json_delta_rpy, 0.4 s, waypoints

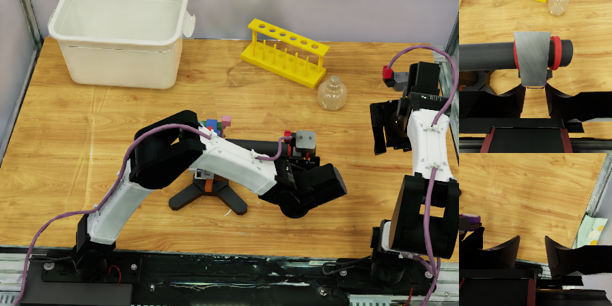R 239 -325 158, 56 9 -82, 17 -99 1, 55. L 207 -121 70, 89 -7 -45, -8 -100 1, 43. Camera -668 0 1199, 64 2 -77, 3 -100 0

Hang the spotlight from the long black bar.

{"right": {"position": {"x": 0.0, "y": 0.0, "z": -0.1}, "rotation": {"roll": 0.0, "pitch": 0.1, "yaw": 0.0}}, "left": {"position": {"x": -0.2, "y": -4.8, "z": -21.1}, "rotation": {"roll": -0.5, "pitch": 1.4, "yaw": -1.1}, "grip": 0.00}}
